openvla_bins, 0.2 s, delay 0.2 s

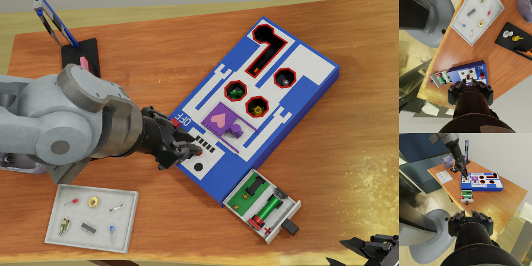R 176 152 711, -26 -4 96, 67 -72 15, 25. L -9 19 857, 49 13 86, -52 -75 41, 21. Camera 850, -19 -37 -91

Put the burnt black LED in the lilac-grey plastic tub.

128 128 128 128 128 128 66 128 128 128 128 129 129 0
